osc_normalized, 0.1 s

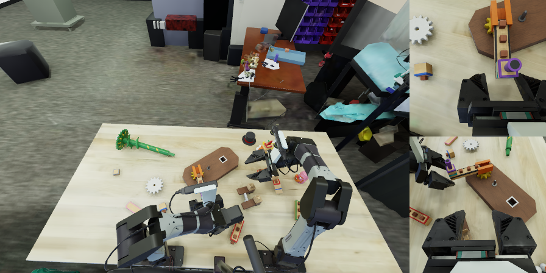R 331 -123 164, -1 87 -50, 100 1 0, 58. L 220 77 68, 69 24 -68, 29 -96 -5, 59. Camera -58 76 865, 63 1 -78, 4 -100 2

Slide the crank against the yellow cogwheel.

[0.000, 0.000, 0.000, 0.000, 0.000, 0.000, -0.24, 0.000, 0.000, 0.000, 0.007, 0.002, 0.006, -0.28]
